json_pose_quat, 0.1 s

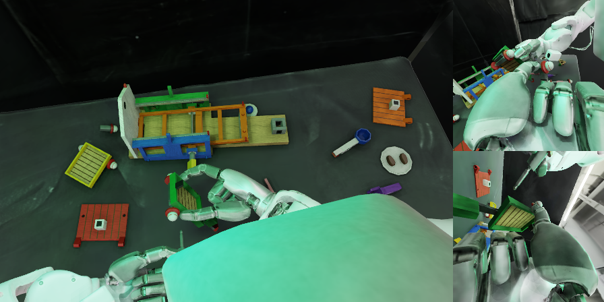R 353 102 168, -6 98 -19, -91 2 41, 69, tips -55 -57 201, -57 -145 201, -25 -78 97, -5 -81 92, 14 -86 82. L 256 124 165, 26 -91 31, -47 -40 -79, 10, tips -42 84 192, -43 103 192, -27 76 99, -5 78 94, 13 84 84. Camera 159 60 799, 41 -7 -91, -17 -98 0
{"right": {"position": [0.353, 0.102, 0.168], "rotation": [0.327, -0.436, 0.637, 0.546], "gripper": 0.069, "thumb": [-0.055, -0.057, 0.201], "index": [-0.057, -0.145, 0.201], "middle": [-0.025, -0.078, 0.097], "ring": [-0.005, -0.081, 0.092], "little": [0.014, -0.086, 0.082]}, "left": {"position": [0.256, 0.124, 0.165], "rotation": [0.130, 0.248, -0.532, 0.799], "gripper": 0.010, "thumb": [-0.042, 0.084, 0.192], "index": [-0.043, 0.103, 0.192], "middle": [-0.027, 0.076, 0.099], "ring": [-0.005, 0.078, 0.094], "little": [0.013, 0.084, 0.084]}}

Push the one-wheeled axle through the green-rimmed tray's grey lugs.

{"right": {"gripper": 0.055, "thumb": [-0.056, -0.057, 0.201]}, "left": {"position": [0.258, 0.116, 0.168], "rotation": [0.129, 0.247, -0.531, 0.800], "gripper": 0.000}}
